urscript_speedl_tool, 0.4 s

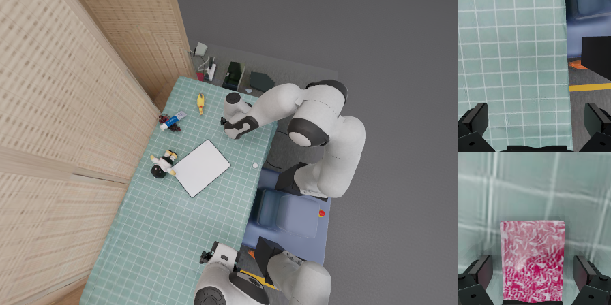R 19 1065 464, 0 100 -1, 98 0 -18, 72. L -30 780 -206, 3 100 0, 92 -3 -38, 85. Camera 1076, 0 96 27, 100 0 0

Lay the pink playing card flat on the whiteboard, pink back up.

speedl(in_tool([-0.001, -0.001, -0.010, 0.00, 0.02, 0.00]), a=5) # right
rq_move(70) # right
speedl(in_tool([0.000, 0.000, 0.000, 0.00, 0.00, 0.00]), a=5) # left
rq_move(0) # left
